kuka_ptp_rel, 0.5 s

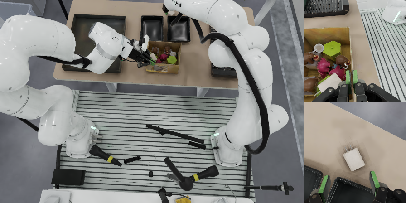R joints 27 44 -4 -71 4 129 -4, 740 -68 54, 22 12 -97, 48 -88 0, 71. L joints -87 -15 48 -149 -71 150 118, 343 30 95, -6 -76 -64, -100 7 0, 3. Camera -203 7 988, 34 1 -94, 5 -100 0

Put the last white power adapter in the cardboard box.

R: PTP_REL {A1 -1.89, A2 4.97, A3 1.22, A4 7.39, A5 0.31, A6 -1.82, A7 -4.04}
R: GRIP(70.8)
L: GRIP(0.0)
